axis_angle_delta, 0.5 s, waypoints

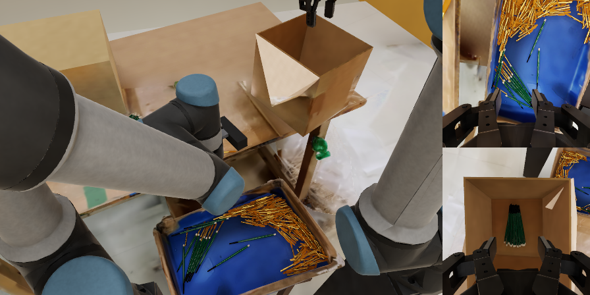R 512 -240 532, -19 -9 -98, -43 90 0, 54. L 258 82 270, -14 -4 -99, -93 -34 15, 40. Camera -146 147 969, 59 -13 -80, -22 -98 0

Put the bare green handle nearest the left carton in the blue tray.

right position: 0.0 0.0 0.0; rotation: 0.15 -0.14 0.98 0.3; gripper: 5.4
left position: 0.7 0.2 1.2; rotation: -0.16 -0.99 -0.01 0.7; gripper: 4.0
